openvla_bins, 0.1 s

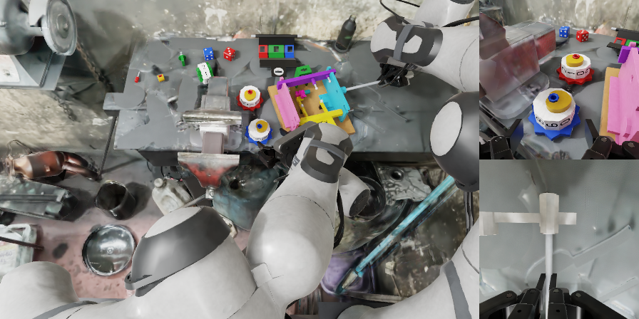R 432 -240 1016, -2 29 96, 27 92 -27, 8. L 89 -62 972, -46 -45 77, 84 -49 22, 74. Camera 922, 1 -39 -92

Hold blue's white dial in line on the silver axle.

128 128 128 128 128 128 0 125 128 129 128 133 140 213
